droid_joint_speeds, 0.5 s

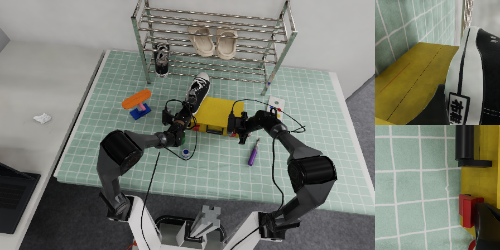R joints 16 102 -66 21 42 -88, 358 -140 82, 24 31 -92, 97 -3 25, 0. L joints -38 105 -49 -37 -40 -69, 427 69 126, 91 -24 -34, 33 -9 94, 75. Camera -117 40 910, 50 3 -87, 11 -99 3

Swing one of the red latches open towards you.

[0.03, -0.06, 0.13, 0.02, -0.07, 0.00, 1.00, 0.26, 0.18, -0.23, 0.19, 0.10, -0.10, 0.67]
